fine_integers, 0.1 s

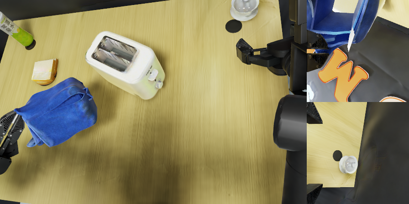R 476 -331 214, 77 21 -60, 25 -97 -2, 108. L 253 290 264, 89 -44 12, 15 52 84, 9. Camera 147 -209 712, 29 26 -92, 8 -96 -25
47615,-33116,21371,-26767,-3339,-13360,10800,25314,29050,26404,9857,10900,4510,930

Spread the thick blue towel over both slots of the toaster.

47615,-33116,21371,-26767,-3339,-13360,10800,27854,31378,30022,8486,10253,4202,0
